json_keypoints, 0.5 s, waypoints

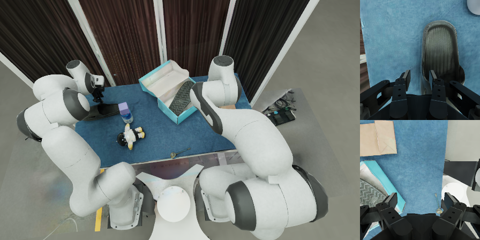R 358 -230 301, 0 -2 -100, -100 -10 0, 85. L 610 432 93, 5 -5 -100, -100 -6 -5, 35. Camera -137 -40 1133, 47 -3 -88, -7 -100 -1
{"right": {"points": [357.8, -227.6, 420.7, 410.1, -225.1, 300.6, 305.6, -235.1, 300.8]}, "left": {"points": [603.3, 437.8, 212.9, 582.5, 430.1, 91.9, 637.1, 433.2, 94.7]}}

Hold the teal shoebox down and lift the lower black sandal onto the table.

{"right": {"points": [406.1, -190.3, 385.4, 455.3, -180.9, 264.4, 353.1, -204.7, 266.5]}, "left": {"points": [588.5, 426.9, 313.1, 575.4, 397.8, 194.2, 629.4, 405.7, 199.0]}}
